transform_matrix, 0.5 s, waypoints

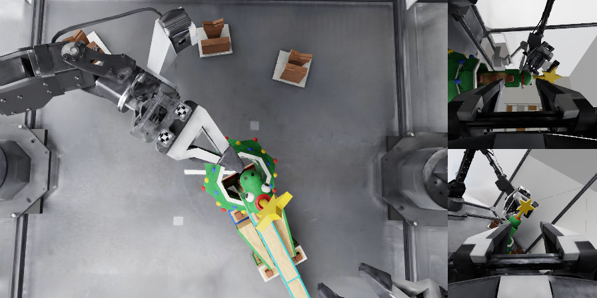R -113 -138 389, 63 77 13, 56 -56 61, 47. L 13 -24 337, -51 -85 -9, -9 -5 99, 52. Camera -7 -11 712, 9 -1 -100, 2 -100 1
right matrix: -0.540 0.558 0.631 -0.113 0.312 -0.563 0.765 -0.138 0.782 0.610 0.130 0.389; gripper: 0.047
left matrix: 0.854 -0.092 -0.512 0.013 -0.518 -0.055 -0.854 -0.024 0.050 0.994 -0.095 0.337; gripper: 0.052

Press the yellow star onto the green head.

right matrix: -0.540 0.558 0.631 -0.112 0.312 -0.564 0.765 -0.138 0.782 0.609 0.130 0.389
left matrix: 0.854 -0.086 -0.514 0.038 -0.518 -0.040 -0.854 0.003 0.052 0.996 -0.079 0.348
